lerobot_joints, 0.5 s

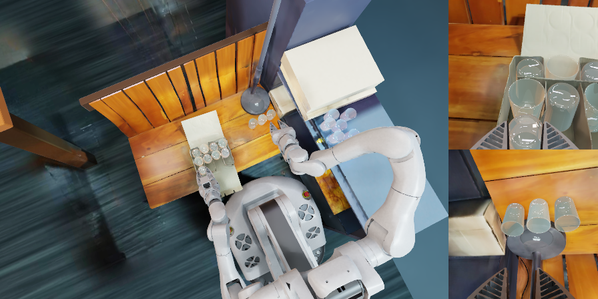R joints 72 -30 -152 -134 -33 -35 56, 553 -185 219, 63 -17 -75, 17 98 -8, 27. L joints 70 17 0 -131 -34 62 24, 502 236 75, 72 0 -69, 0 -100 1, 35. Camera 356 179 1468, 14 -7 -99, -41 -91 0
{"right_j1.pos": 71.9, "right_j2.pos": -30.1, "right_j3.pos": -152.2, "right_j4.pos": -133.5, "right_j5.pos": -33.2, "right_j6.pos": -35.0, "right_j7.pos": 56.1, "right_grip.pos": 23, "left_j1.pos": 70.2, "left_j2.pos": 16.8, "left_j3.pos": 0.2, "left_j4.pos": -131.3, "left_j5.pos": -34.4, "left_j6.pos": 61.5, "left_j7.pos": 24.1, "left_grip.pos": 29}

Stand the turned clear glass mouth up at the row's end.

{"right_j1.pos": 71.9, "right_j2.pos": -30.1, "right_j3.pos": -152.2, "right_j4.pos": -133.5, "right_j5.pos": -33.2, "right_j6.pos": -35.0, "right_j7.pos": 56.1, "right_grip.pos": 23, "left_j1.pos": 68.8, "left_j2.pos": 17.7, "left_j3.pos": -2.4, "left_j4.pos": -134.2, "left_j5.pos": -36.8, "left_j6.pos": 66.7, "left_j7.pos": 23.1, "left_grip.pos": 25}
